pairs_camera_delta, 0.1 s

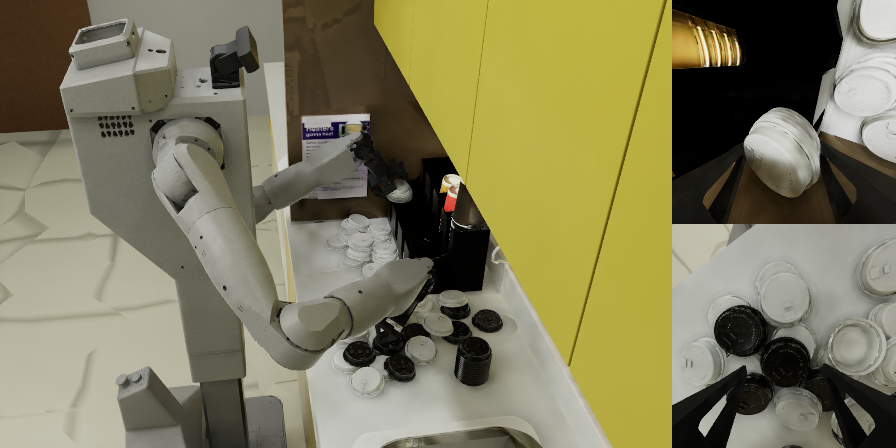R 132 266 1789, -32 69 65, 44 -50 74, 89. L 195 -107 2217, 55 61 57, -82 53 23, 80. Camera 1305, 0 -83 -56

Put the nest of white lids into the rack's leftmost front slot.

R: position x=+0 y=+0 z=+0 grip=+1 | L: position x=+20 y=-1 z=+7 rotation rx=+0.3 ry=+0.0 rz=-0.6 grip=-3
